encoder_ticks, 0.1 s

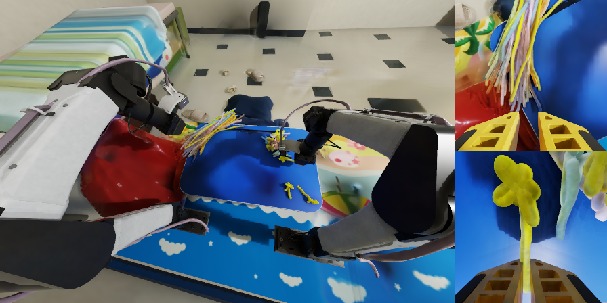R joints 3 107 68 -56 0 -78, 304 -211 30, -9 0 -100, 98 -15 -9, 3. L joints 14 78 75 -67 16 36, 297 256 211, 38 -18 -91, -43 -90 0, 15. Camera 48 7 562, 43 15 -89, 17 -98 -8
2087,3263,2818,1413,2048,1162,3,2203,2940,2905,1283,2231,2463,15

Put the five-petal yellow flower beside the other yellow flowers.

2088,3209,2816,1381,2045,1169,0,2203,2940,2905,1283,2231,2463,15
